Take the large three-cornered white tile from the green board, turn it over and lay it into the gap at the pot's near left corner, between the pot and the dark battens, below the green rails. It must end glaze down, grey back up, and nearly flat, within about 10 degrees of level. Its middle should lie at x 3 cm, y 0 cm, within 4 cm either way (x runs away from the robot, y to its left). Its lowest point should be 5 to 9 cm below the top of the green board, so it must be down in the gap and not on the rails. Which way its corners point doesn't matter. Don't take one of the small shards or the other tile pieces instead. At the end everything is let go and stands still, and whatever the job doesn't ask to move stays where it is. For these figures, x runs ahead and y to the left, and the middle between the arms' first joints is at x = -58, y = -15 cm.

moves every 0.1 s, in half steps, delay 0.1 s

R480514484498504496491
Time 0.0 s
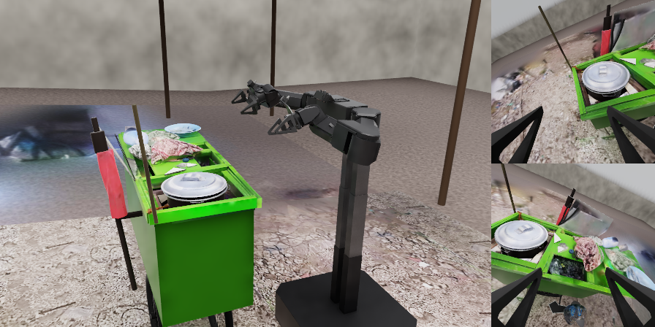C520 R487615751412535467456469584099e516606836 L524616648413537468479531593099e603607602

R456528469494510494491
R442544456495512491495
R461534474500510491500e477488458
R459528479499510494491e481482460
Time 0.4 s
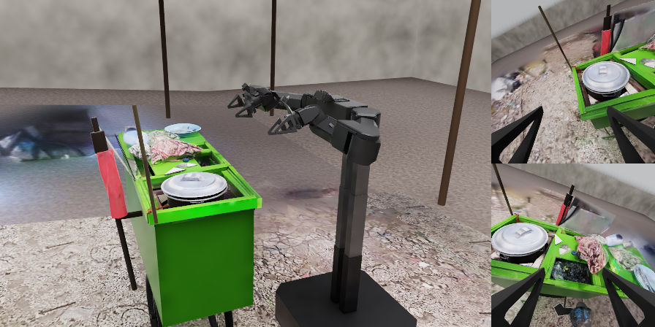C520 R481619746412537469459475587090e511607829 L524616648413537468479531593099e603607602

R453524471497512495491
R443540458497514490495
R461532471499508494500
R459536479498510492490
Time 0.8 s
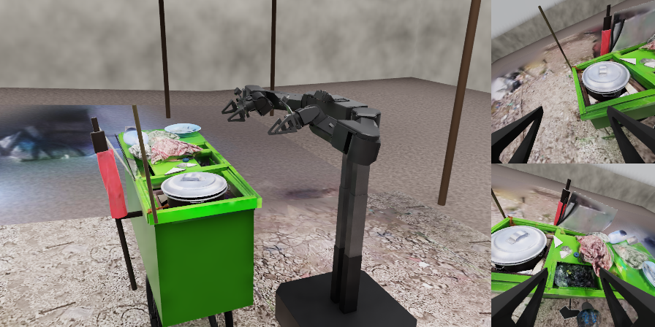C520 R474623739412539473463479591081e507607820 L524616648413537468479531593099e603607602

R450536475495514491490
R441544459494514489495
R462526473496508493500
R460524481496512493491e489514467
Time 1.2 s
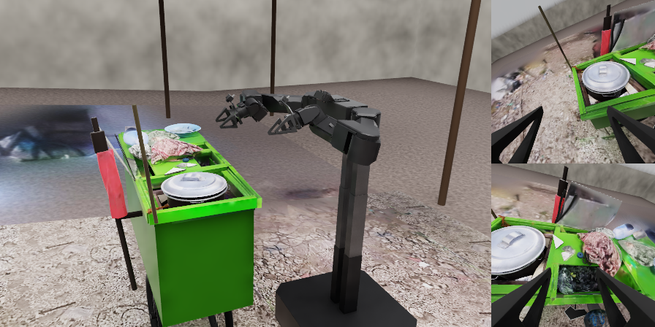C520 R466631733412543478468483593070e503612812 L524616648413537468479531593099e603607602

R450528475493514492491e487520459
R441538459493514492495
R463530474496510493500
R460528481496512493490
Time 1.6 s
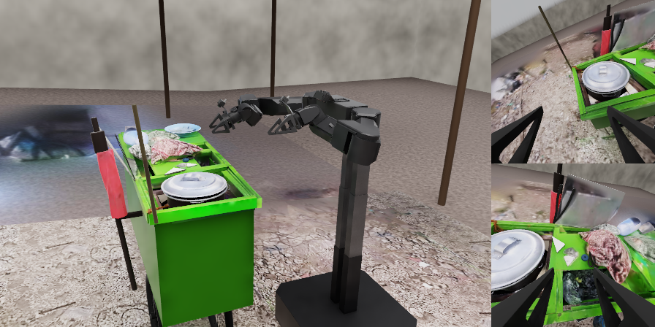C520 R458636727413545482474488596061e501616804 L524616648413537468479531593099e603607602

R450528475493512492490
R442542461493514488495
R464532476497510490500
R462526480496512493491e498536462
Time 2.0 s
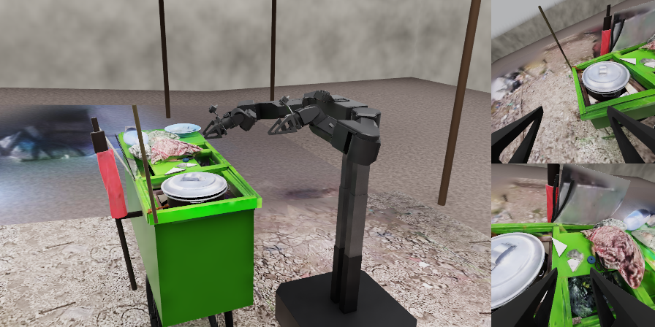C520 R450642721414549486480492598051e500622796 L524616648413537468479531593099e603607602

R450528475494514494491e499544455
R443548462493516490494
R467536477495510491500
R463530486496510493492
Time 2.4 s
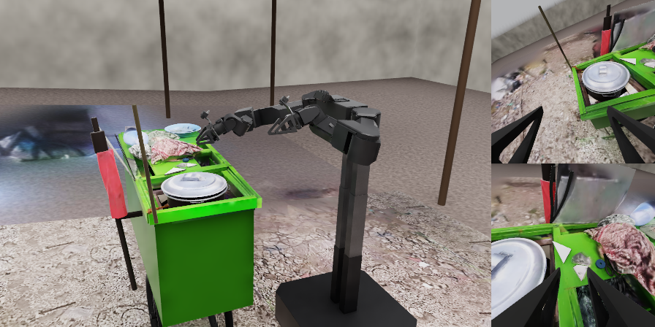C520 R443647715415552490486496599041e499629787 L524616648413537468479531593099e603607602

R450534479496510493492
R450548470494512489500
R470540478497510490500
R475534491499508494500
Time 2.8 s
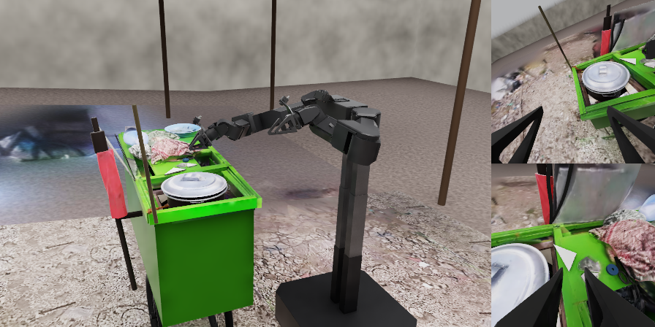C520 R435652709416554492490499600033e500634779 L524616648413537468479531593099e603607602

R472530495
R479536491500504496500
R485536490499502494500
R486526491
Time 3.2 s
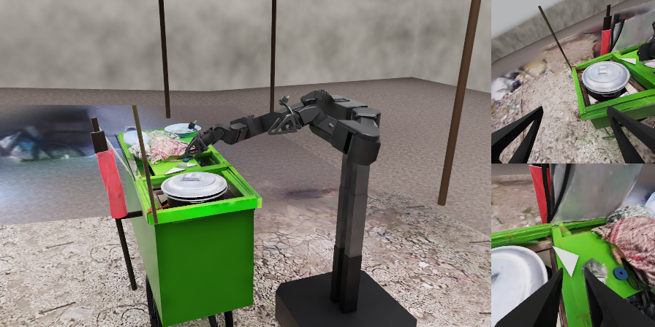C520 R431657707416554494492499600033e501636774 L524616648413537468479531593099e603607602

R487520498
R489520497
R492522493
R492520493
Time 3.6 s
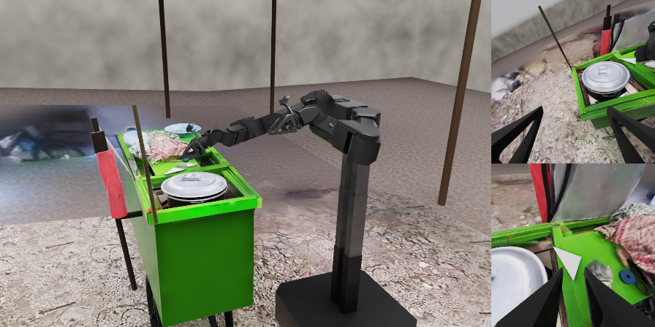C520 R429659706416555494493500600033e502638772 L524616648413537468479531593099e603607602

R492520493
R495516498
R498512501
R500510500
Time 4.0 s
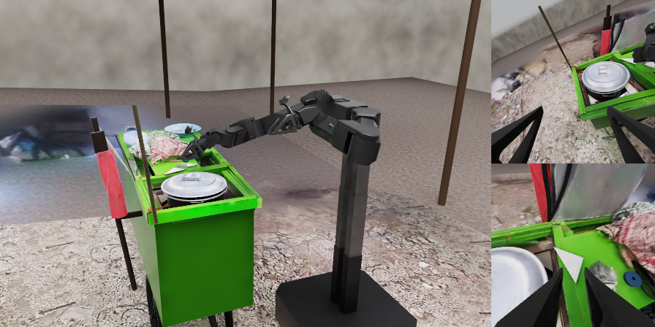C520 R427661705417555494493500600033e502639771 L524616648413537468479531593099e603607602

R500510500
R500508500
R500506500
R501504497
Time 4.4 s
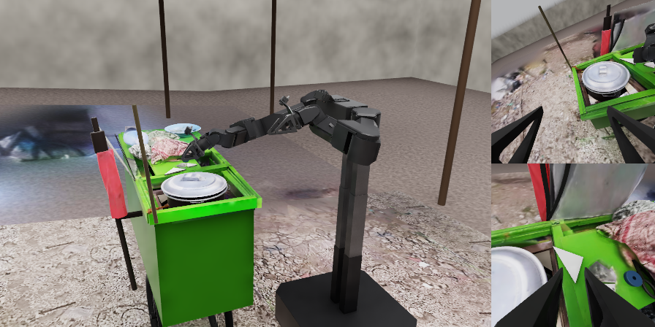C520 R427662705417556494493500600033e502639771 L524616648413537468479531593099e603607602

hold
hold
hold
hold
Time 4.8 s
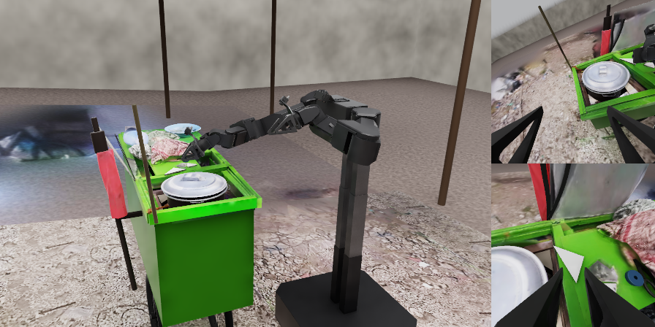C520 R428662705417556494493500600033e502639770 L524616648413537468479531593099e603607602

hold
R478516498
R461530496500502500500
R471532505501506497500
R478530505
R477524503
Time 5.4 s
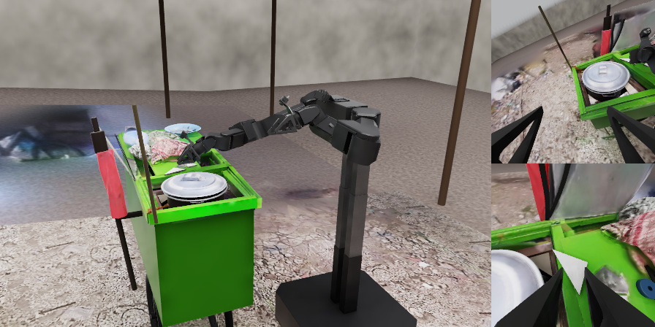C520 R422667704417555494493500600033e503640766 L524616648413537468479531593099e603607602

R477524503
R486518503
R491516505
R495514503
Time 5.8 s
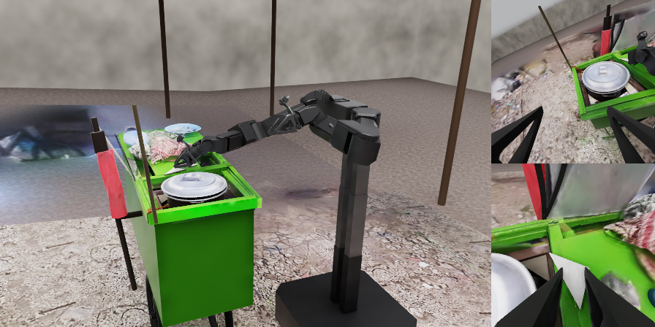C520 R419670704417556495494500600033e504641764 L524616648413537468479531593099e603607602

R498518501
R497516499
R498514501
R498512501
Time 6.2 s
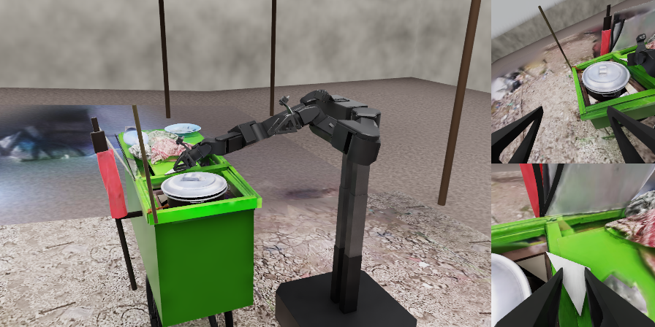C520 R418673704417556495494500600033e504642763 L524616648413537468479531593099e603607602

R500510500
R503510501
R503510501
R503510501
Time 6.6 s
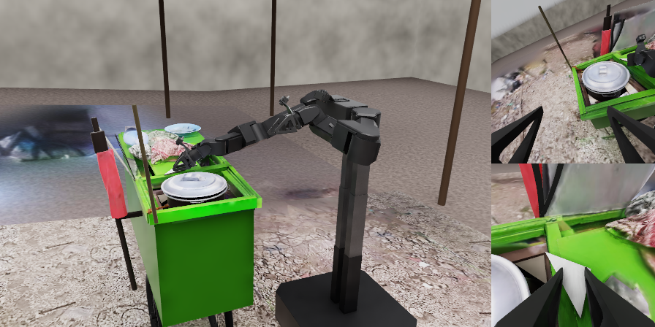C520 R417674704417555495494500600033e504642763 L524616648413537468479531593099e603607602

R503510501
R503510501
R503510501
R503508501
R503508501
R503508501
R503508501
R503508501
R503508501
R503508501
R503508501
R503508501
R495506503
R487504505
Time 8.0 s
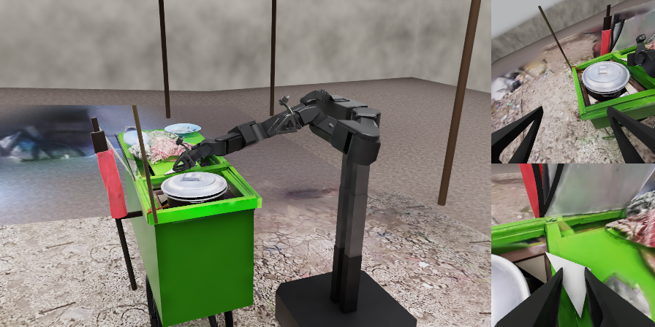C520 R417674704416555495494500600033e504642762 L524616648413537468479531593099e603607602

R481504508
R478504514
R476504520
R477504524
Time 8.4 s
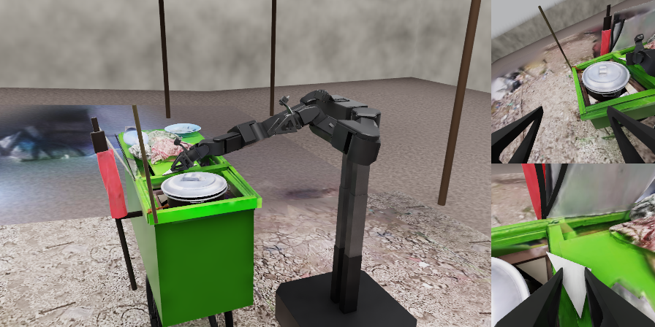C520 R415674702417555493492500600033e505640760 L524616648413537468479531593099e603607602

R476504527502506499500
R474504528502506499500
R472504529502506499500
R473504530502506499500
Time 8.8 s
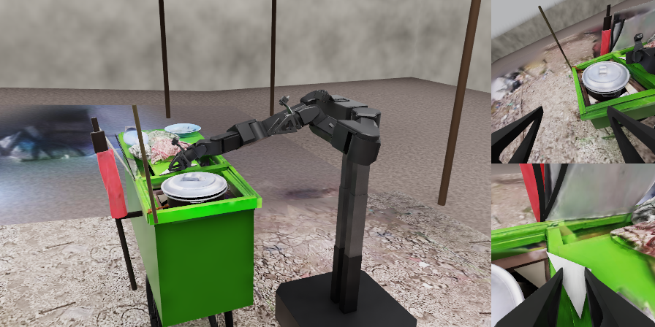C520 R412674703416554492491500600033e505638758 L524616648413537468479531593099e603607602

R472504533501506497500
R472504533501506497500
R472504533502508499500
R476504531502508499500
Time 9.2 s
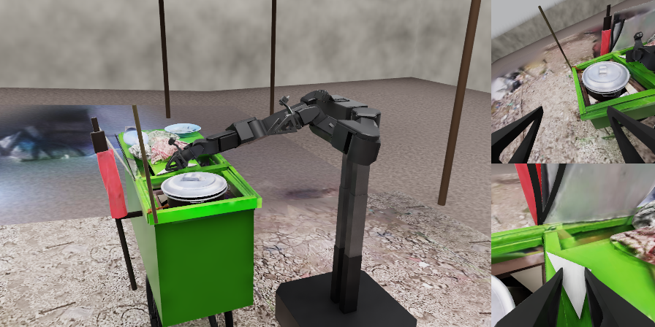C520 R408674704416554492491500600033e505635756 L524616648413537468479531593099e603607602

R480504531501508497500
R480504531501506497500
R479504532502506499500
R481504533502508499500
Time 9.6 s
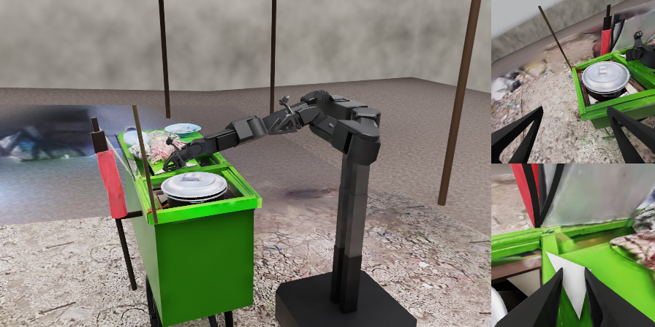C520 R406674704416554492491500600033e506632752 L524616648413537468479531593099e603607602

R487504530501508497500
R490504528501506497500
R491504530501506497500
R492504523
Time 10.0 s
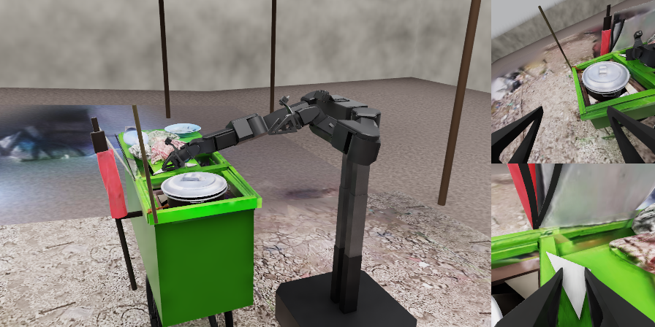C520 R405674705416554493491500600033e506629749 L524616648413537468479531593099e603607602

R492504523
R493504529502506499500e496500509
R493504524
R493506520
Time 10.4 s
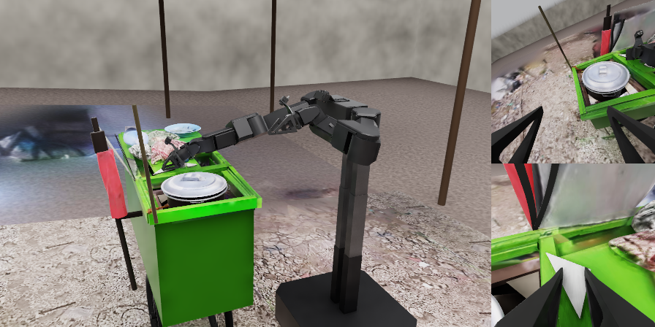C520 R405673705417555493493502600033e506628749 L524616648413537468479531593099e603607602

R493506524
R493506524
R494504519
R494504519
